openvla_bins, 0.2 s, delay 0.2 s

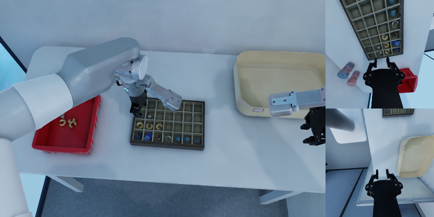R 353 59 634, 0 45 89, 7 -89 45, 29. L -70 -1 855, 6 42 91, -31 87 -38, 34. Camera 862, 0 -45 -89

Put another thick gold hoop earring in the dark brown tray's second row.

128 128 128 128 128 128 108 88 124 127 129 137 148 123
